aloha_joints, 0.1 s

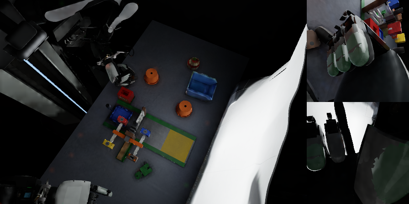R joints -36 -26 46 1 25 -66, 425 -265 174, 10 42 -90, -91 -34 -25, 95, tips 29 132 73, 30 10 82, 22 75 8, 38 73 -4, 53 71 -16. L joints 94 -75 41 -10 -88 166, 241 251 12, 50 32 -81, 54 -84 0, 24, tips 28 -97 78, 26 -47 80, 19 -74 16, 36 -73 4, 52 -73 -8. Camera 571 -108 850, -18 32 -93, 87 49 0
[1.646, -1.307, 0.714, -0.179, -1.544, 2.898, 0.25, 0.028, -0.097, 0.078, 0.026, -0.047, 0.080, 0.019, -0.074, 0.016, 0.036, -0.073, 0.004, 0.052, -0.073, -0.008, -0.627, -0.456, 0.800, 0.025, 0.438, -1.154, 1.00, 0.029, 0.132, 0.073, 0.030, 0.010, 0.082, 0.022, 0.075, 0.008, 0.038, 0.073, -0.004, 0.053, 0.071, -0.016]

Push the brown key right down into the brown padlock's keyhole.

[1.654, -1.249, 0.642, -0.179, -1.546, 2.909, 0.00, 0.028, -0.097, 0.078, 0.026, -0.047, 0.080, 0.019, -0.074, 0.016, 0.036, -0.073, 0.004, 0.052, -0.073, -0.008, -0.627, -0.456, 0.800, 0.025, 0.438, -1.154, 1.00, 0.029, 0.132, 0.073, 0.030, 0.010, 0.082, 0.022, 0.075, 0.008, 0.038, 0.073, -0.004, 0.053, 0.071, -0.016]
